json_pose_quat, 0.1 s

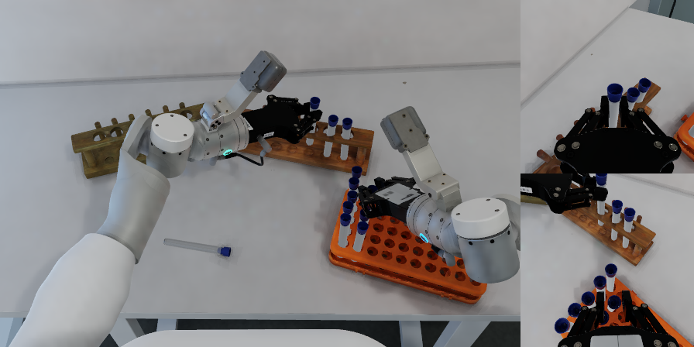R 511 -134 117, 68 34 -65, 45 -89 2, 22. L 649 -51 130, 49 -82 -30, -86 -52 1, 12. Camera 24 7 878, 56 3 -83, 1 -100 -3
{"right": {"position": [0.511, -0.134, 0.117], "rotation": [0.091, -0.881, -0.215, -0.410], "gripper": 0.022}, "left": {"position": [0.649, -0.051, 0.130], "rotation": [0.293, 0.703, -0.395, 0.514], "gripper": 0.012}}

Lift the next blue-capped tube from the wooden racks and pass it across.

{"right": {"position": [0.512, -0.135, 0.121], "rotation": [0.090, -0.882, -0.215, -0.410], "gripper": 0.029}, "left": {"position": [0.650, -0.050, 0.152], "rotation": [0.290, 0.702, -0.395, 0.517], "gripper": 0.000}}
